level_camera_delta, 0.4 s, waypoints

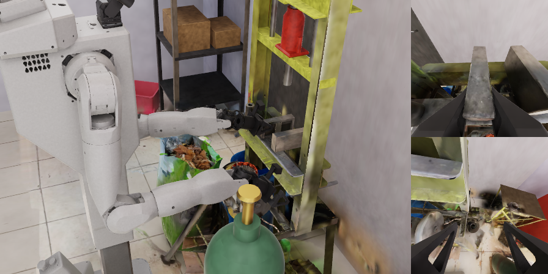R 281 1206 1367, 77 60 22, 38 -15 -91, 89. L 270 1118 1718, 87 36 33, 34 3 -94, 33. Base. Camera 2160, 0 56 83, 100 0 0

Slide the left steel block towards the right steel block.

L507501482498504500485 B499500499
